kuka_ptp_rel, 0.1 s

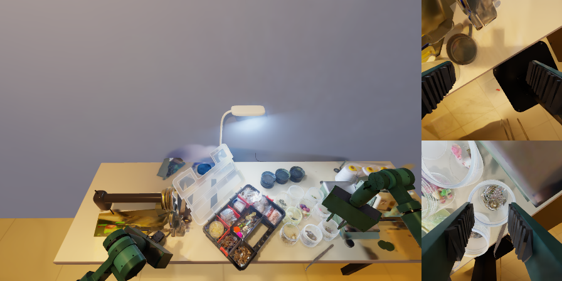R joints -95 59 103 -100 32 99 54, 398 -482 107, 2 -1 -100, -70 -71 0, 36. L joints 87 106 -60 -95 15 91 -13, 287 189 117, 22 -13 -97, -50 -86 0, 80. Torso joints 91. Base. Camera 58 -1 899, 71 1 -71, 1 -100 -1

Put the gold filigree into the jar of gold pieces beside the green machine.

R: PTP_REL {A1 -0.56, A2 0.00, A3 -0.15, A4 -2.46, A5 -0.82, A6 0.35, A7 0.86}
R: GRIP(35.7)
